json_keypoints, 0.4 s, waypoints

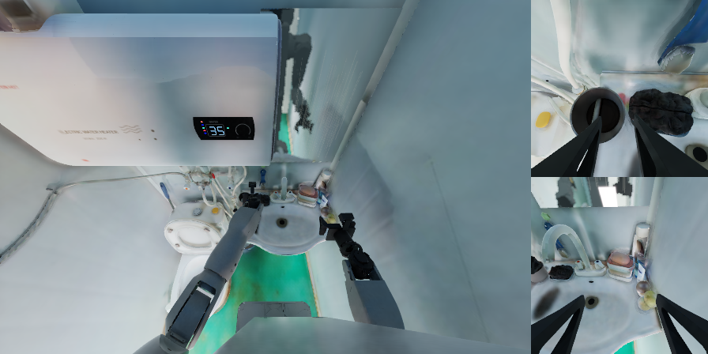R 452 -233 401, 93 3 -36, 2 -100 -3, 89. L 677 153 236, 70 18 -69, 10 -98 -15, 41. Base. Camera 156 59 1021, 66 0 -75, 0 -100 0
{"right": {"points": [340.2, -236.4, 444.4, 450.9, -178.1, 402.6, 453.4, -287.3, 399.8]}, "left": {"points": [593.1, 131.4, 318.8, 679.9, 122.9, 230.9, 673.6, 183.1, 240.2]}, "base": [0.0, 0.0, 0.000]}

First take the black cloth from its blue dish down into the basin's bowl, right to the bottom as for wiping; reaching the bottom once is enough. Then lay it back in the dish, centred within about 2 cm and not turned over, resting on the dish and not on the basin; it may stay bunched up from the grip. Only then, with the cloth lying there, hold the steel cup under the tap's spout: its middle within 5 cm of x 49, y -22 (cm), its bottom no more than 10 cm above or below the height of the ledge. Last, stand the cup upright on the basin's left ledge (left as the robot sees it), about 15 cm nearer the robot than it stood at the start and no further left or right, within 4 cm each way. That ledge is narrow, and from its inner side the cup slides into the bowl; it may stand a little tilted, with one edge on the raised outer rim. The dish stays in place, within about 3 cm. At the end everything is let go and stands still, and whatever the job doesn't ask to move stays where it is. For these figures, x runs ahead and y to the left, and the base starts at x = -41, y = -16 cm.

{"right": {"points": [340.2, -236.3, 444.3, 450.8, -178.0, 402.5, 453.3, -287.2, 399.6]}, "left": {"points": [584.2, 170.2, 311.9, 674.3, 184.0, 227.8, 659.6, 242.2, 244.6]}, "base": [-0.1, 0.0, 0.000]}
